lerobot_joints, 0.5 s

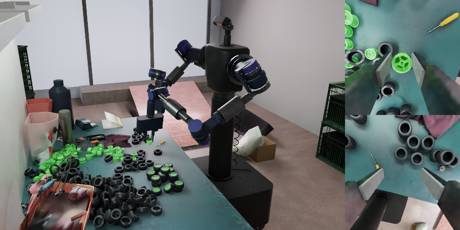R joints 137 -81 -120 -105 29 125 42, 387 -136 131, 25 6 -97, 26 -97 1, 68. L joints 34 82 -32 -81 -54 93 11, 480 64 92, 2 -21 -98, -100 -9 -1, 34. Camera 938 1739 885, -32 -88 -34, -94 34 0
{"right_j1.pos": 136.7, "right_j2.pos": -81.0, "right_j3.pos": -120.0, "right_j4.pos": -105.0, "right_j5.pos": 29.1, "right_j6.pos": 125.2, "right_j7.pos": 41.9, "right_grip.pos": 75, "left_j1.pos": 33.6, "left_j2.pos": 82.1, "left_j3.pos": -32.1, "left_j4.pos": -81.2, "left_j5.pos": -54.0, "left_j6.pos": 92.8, "left_j7.pos": 11.4, "left_grip.pos": 38}

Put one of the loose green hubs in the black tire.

{"right_j1.pos": 136.7, "right_j2.pos": -81.0, "right_j3.pos": -120.0, "right_j4.pos": -105.0, "right_j5.pos": 29.2, "right_j6.pos": 125.2, "right_j7.pos": 41.9, "right_grip.pos": 76, "left_j1.pos": 39.2, "left_j2.pos": 79.8, "left_j3.pos": -31.1, "left_j4.pos": -90.4, "left_j5.pos": -50.9, "left_j6.pos": 94.0, "left_j7.pos": 6.5, "left_grip.pos": 29}
